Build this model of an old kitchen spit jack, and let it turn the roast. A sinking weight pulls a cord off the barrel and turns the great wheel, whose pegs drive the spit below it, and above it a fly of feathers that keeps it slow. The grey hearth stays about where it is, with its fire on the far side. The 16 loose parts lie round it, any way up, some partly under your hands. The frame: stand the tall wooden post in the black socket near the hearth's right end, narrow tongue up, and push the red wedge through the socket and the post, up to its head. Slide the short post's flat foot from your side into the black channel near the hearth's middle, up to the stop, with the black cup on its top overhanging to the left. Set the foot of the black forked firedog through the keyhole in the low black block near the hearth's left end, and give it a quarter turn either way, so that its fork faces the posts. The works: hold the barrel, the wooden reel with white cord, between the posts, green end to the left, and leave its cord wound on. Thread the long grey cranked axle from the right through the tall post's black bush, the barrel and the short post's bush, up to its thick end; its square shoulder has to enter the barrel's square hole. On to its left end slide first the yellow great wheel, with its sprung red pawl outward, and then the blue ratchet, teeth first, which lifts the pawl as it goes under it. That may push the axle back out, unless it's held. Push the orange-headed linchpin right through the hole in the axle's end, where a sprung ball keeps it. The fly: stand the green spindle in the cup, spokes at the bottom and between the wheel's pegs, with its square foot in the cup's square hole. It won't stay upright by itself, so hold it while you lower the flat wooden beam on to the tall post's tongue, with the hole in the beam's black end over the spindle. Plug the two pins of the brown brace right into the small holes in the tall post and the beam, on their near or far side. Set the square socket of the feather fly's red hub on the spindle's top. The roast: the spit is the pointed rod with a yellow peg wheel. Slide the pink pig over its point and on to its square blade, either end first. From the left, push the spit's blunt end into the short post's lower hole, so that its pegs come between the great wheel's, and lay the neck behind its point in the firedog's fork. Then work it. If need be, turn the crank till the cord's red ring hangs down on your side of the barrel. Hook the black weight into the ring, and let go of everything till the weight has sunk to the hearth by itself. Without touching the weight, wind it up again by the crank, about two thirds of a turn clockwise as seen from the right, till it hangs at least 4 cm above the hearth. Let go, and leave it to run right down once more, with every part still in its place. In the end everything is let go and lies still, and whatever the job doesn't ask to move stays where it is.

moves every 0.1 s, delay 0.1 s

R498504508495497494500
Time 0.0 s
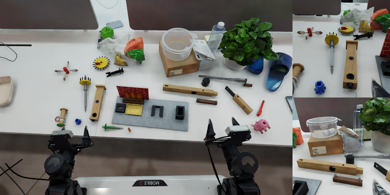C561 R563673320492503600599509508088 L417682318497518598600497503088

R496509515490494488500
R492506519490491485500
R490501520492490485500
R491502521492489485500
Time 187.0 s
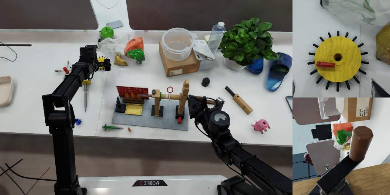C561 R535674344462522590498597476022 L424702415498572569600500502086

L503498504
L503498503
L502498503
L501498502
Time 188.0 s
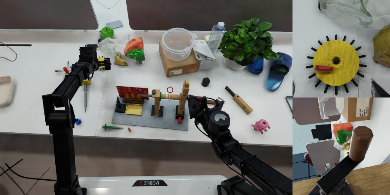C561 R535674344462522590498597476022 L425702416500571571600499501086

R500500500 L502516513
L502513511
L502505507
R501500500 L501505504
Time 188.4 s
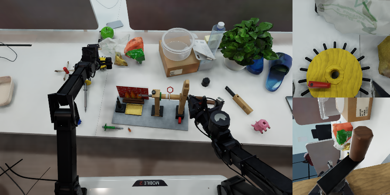C561 R535674344462522590498597476022 L425707422500570571600499501086

L501507504
R501499500 L501509503
L501507501
L501505501
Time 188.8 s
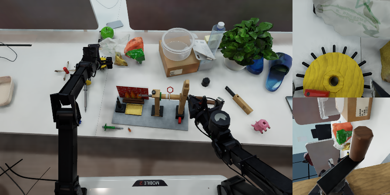C561 R535674344462522590498597475022 L425709424500570571600499501086

L501505503
L501507503
L501507501
L500504499
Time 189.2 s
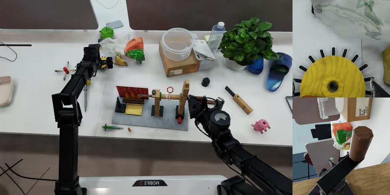C561 R535673344462522590498597475022 L425710425500570571600499501086

hold
hold
hold
L501500499500500500460
L500500499500500500460
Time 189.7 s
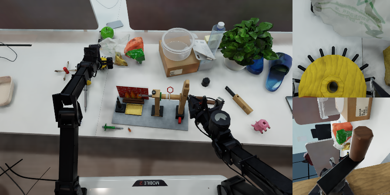C561 R535673344462522590498597475022 L425711425500570571600499501081

L500500499500500500460
L500500499500500500460
L500501499500500500460
hold
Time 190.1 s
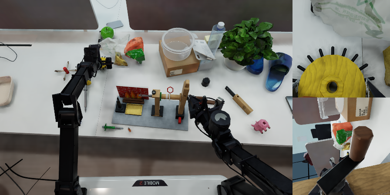C561 R535673344462522590498597475022 L425711425500570571600499501076

hold
hold
hold
L500493495
L500485492
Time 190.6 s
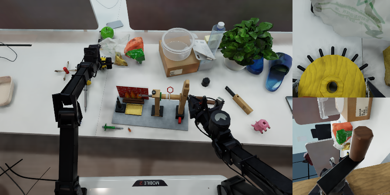C561 R535673344462522590498597475022 L425711425500570571600499501076

L500479491
L500474493
L500472493
L500473493
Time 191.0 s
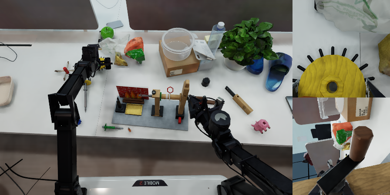C561 R535673344462522590498597475022 L425706420500572570600500501076

L500481497
L500489501
L500494502
L500495502
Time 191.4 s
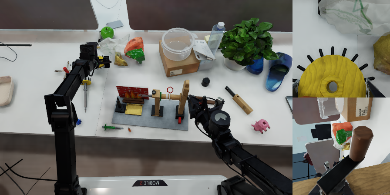C561 R535673344462522590498597475022 L425701419500571570600499501076

L501495502
L501494502
L500494503
L501495502
L500496502
L500496502
hold
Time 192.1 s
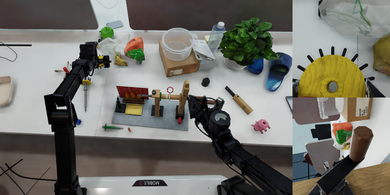C561 R535673344462522590498597475022 L425700419500571571600499501076

hold
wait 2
L496490489496498493490
L492480478493496485490
L493477471491495480490
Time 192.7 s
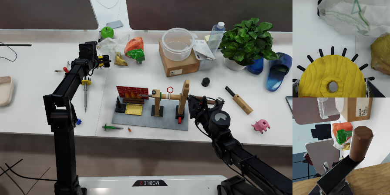C561 R535673344462522590498597475022 L425698417503572569600495501076

L496481471490493480490
L504491469488493480490
L510495469487494480490
L511493470487493480490
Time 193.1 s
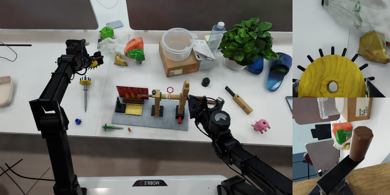C561 R535673344462522590498597475022 L424688407515576563595472511076

L510492470486492481490
L511493469485492481490
L514494468485492481490
L515495468484492482490
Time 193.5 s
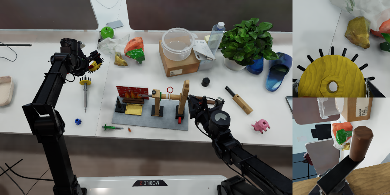C561 R535673344462522590498597475022 L428683398527579554585454525076

L515495469484492483490
L516496469483491483490
L517495470483491483490
L519496470482491484490
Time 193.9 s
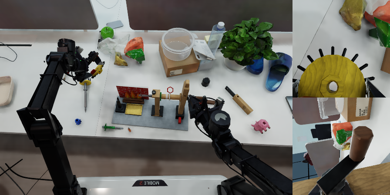C561 R535673344462522590498597475022 L433679388538581545571443542076

L520497469482491484490
L521497468481491485490
L521497469481491485490
L522497469480491486490
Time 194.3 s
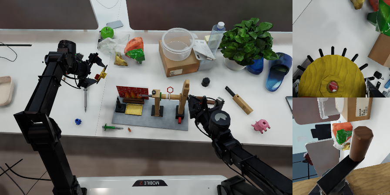C561 R535673344462522590498597475022 L440676378548581534555442560076

L523498469479491486490
L524499469479491487490
L525499469479491487490
L526499470478491487490
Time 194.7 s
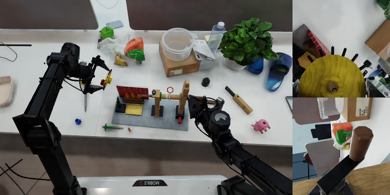C561 R535673344462522590498597475022 L448674369557579523539449577076

L527499471478490488490
L529501470477490489490
L531502470477491489490
L521502479484494492490
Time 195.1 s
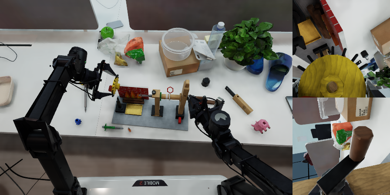C561 R535673344462522590498597475022 L458672359565575513523464590076

L519504484487495494490
L520504486489495495490
L522505485489496495490
L519504487490497495490
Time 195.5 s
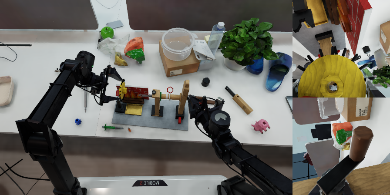C561 R535673344462522590498597475022 L466673354569572508516475596076

L512503491492497496490
L510503493494498497490
L510502494495499498490
L511502495496500498490
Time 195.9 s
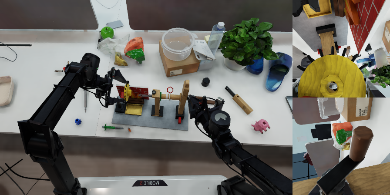C561 R535673344462522590498597475022 L470674352570571506512479597076

L510502495496500499490
L509502495496500499490
L509503495496499499490
L507503497497499499490
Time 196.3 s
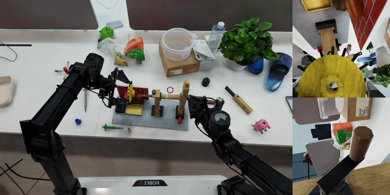C561 R535673344462522590498597475022 L474673351571570505513480597076

L504504497
L501504497497500500490
L500504496497500500490
L500504496497500500490
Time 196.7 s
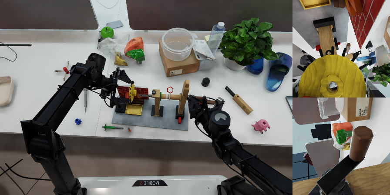C561 R535673344462522590498597475022 L475673351571570506512480597076

L500504496497500500490
L500503497497500500490
L500502497
L501502498
hold
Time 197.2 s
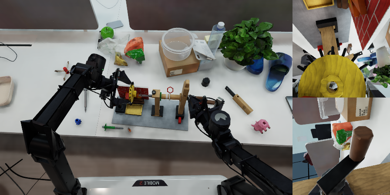C561 R535673344462522590498597475022 L475674351571570504512482598076

hold
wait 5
L501500499
L502500499500499500490
L502499498
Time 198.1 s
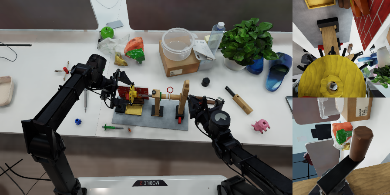C561 R535673344462522590498597475022 L475674350571570504512483598076

L502498498501498499490
L504497499
L507496500
L507497500
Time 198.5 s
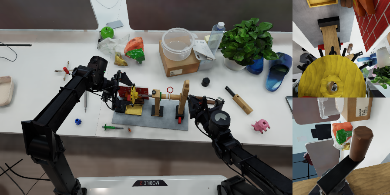C561 R535673344462522590498597475022 L476675349572569504510484598076

L506497500
L506497500
L506498500
L506498500
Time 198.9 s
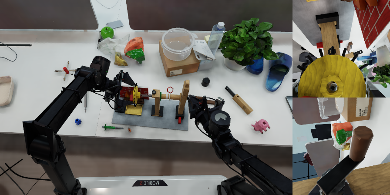C561 R535673344462522590498597475022 L479675349572569504510483598076

L508498500
L500500500500500500490
hold
hold
